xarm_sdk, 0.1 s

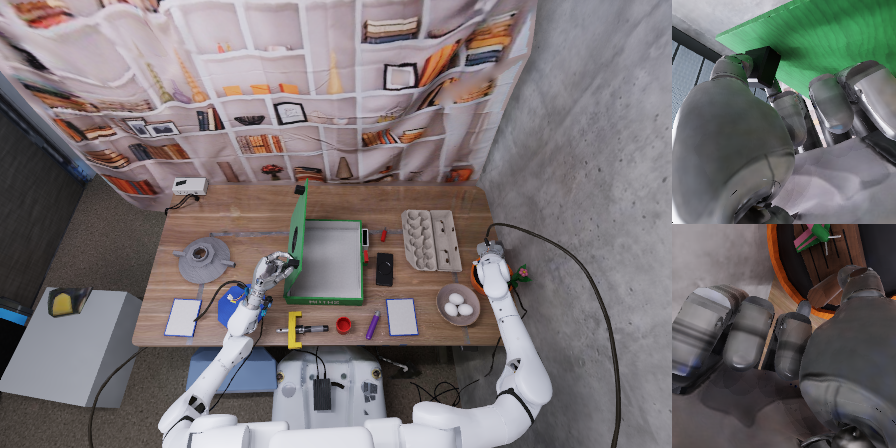R 562 -623 95, -18 -50 -85, -93 38 -2, 38, tips -52 -139 232, -48 -185 232, -19 -137 132, 1 -142 128, 18 -151 119. L 468 107 332, -6 -94 34, 100 -6 0, 16, tips -75 152 219, -76 178 220, -42 139 132, -21 145 131, -2 149 119. Camera 58 -13 1304, 49 -2 -87, -1 -100 1
right.set_servo_cartesian([562.2, -623.2, 95.2, -178.7, -31.9, -112.9])
right.set_gripper_position(341)
right.move_thumb(-52.5, -139.2, 232.4)
right.move_index(-48.5, -184.7, 231.9)
right.move_middle(-18.9, -137.5, 131.6)
right.move_ring(0.7, -142.0, 128.1)
right.move_little(17.8, -150.9, 119.1)
left.set_servo_cartesian([468.4, 106.9, 332.2, 0.5, 70.4, -92.8])
left.set_gripper_position(141)
left.move_thumb(-75.3, 152.0, 219.4)
left.move_index(-76.4, 177.5, 220.4)
left.move_middle(-41.8, 139.3, 131.8)
left.move_ring(-20.7, 144.7, 131.3)
left.move_little(-1.6, 149.0, 119.1)

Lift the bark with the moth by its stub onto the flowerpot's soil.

right.set_servo_cartesian([561.9, -622.8, 103.3, -178.8, -31.9, -112.8])
right.set_gripper_position(362)
right.move_thumb(-52.4, -139.4, 232.4)
right.move_index(-48.4, -184.5, 231.9)
right.move_middle(-19.0, -137.5, 131.5)
left.set_servo_cartesian([468.4, 106.7, 332.2, 0.5, 70.4, -92.9])
left.set_gripper_position(0)
left.move_thumb(-75.2, 152.1, 219.3)
left.move_index(-76.2, 176.9, 220.2)
